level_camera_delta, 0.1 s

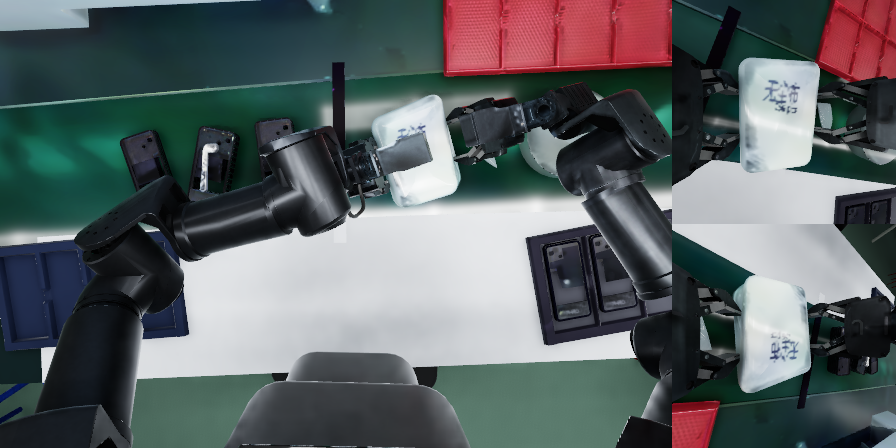R 185 808 87, -53 84 -14, -26 0 97, 61. L 38 805 37, 33 94 11, 30 0 -95, 62. Camera 861, -5 99 -9, 100 5 0

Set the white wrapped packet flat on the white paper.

R484497492499497504499 L515490501501501495499
